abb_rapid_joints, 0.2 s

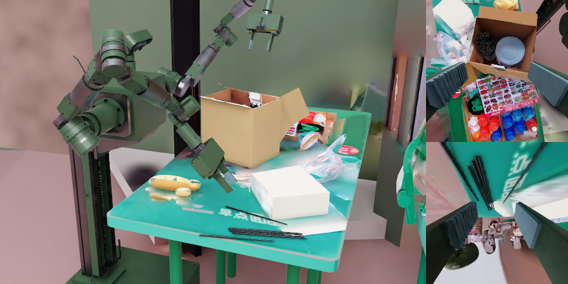R joints 42 71 -40 -117 71 48 -78, 482 -241 149, 63 12 -77, -10 99 7, 51. L joints -66 35 28 -70 -146 121 67, 364 520 465, -6 -43 -90, -99 16 -1, 86. Camera 947 -1676 847, -32 88 -34, 94 34 0
T_ROB_R: MoveAbsJ [41.9,70.6,-40.0,-116.8,70.6,47.7,-78.2], vmax, fine, tool0;
T_ROB_R: g_MoveTo 50.9;
T_ROB_L: MoveAbsJ [-66.1,34.9,27.8,-70.1,-145.7,121.3,66.9], vmax, fine, tool0;
T_ROB_L: g_MoveTo 85.6;

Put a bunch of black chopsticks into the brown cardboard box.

T_ROB_R: MoveAbsJ [36.6,69.5,-43.7,-119.2,56.5,48.2,-73.5], vmax, fine, tool0;
T_ROB_L: g_MoveTo 86.0;
